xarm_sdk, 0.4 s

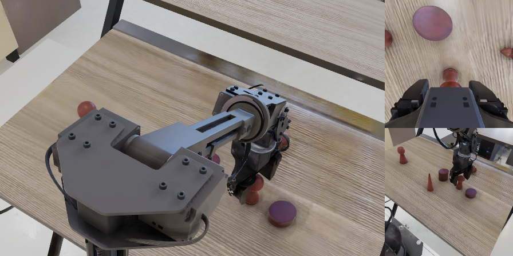R 309 -19 47, -1 -1 -100, 96 -28 0, 50. Camera -27 -108 585, 55 31 -78, 49 -87 0
arm.set_servo_cartesian([309.0, -19.0, 47.3, -179.8, 0.4, 73.7])
arm.set_gripper_position(835)

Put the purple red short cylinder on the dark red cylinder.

arm.set_servo_cartesian([307.9, -35.8, 75.1, -179.7, 0.4, 82.4])
arm.set_gripper_position(850)
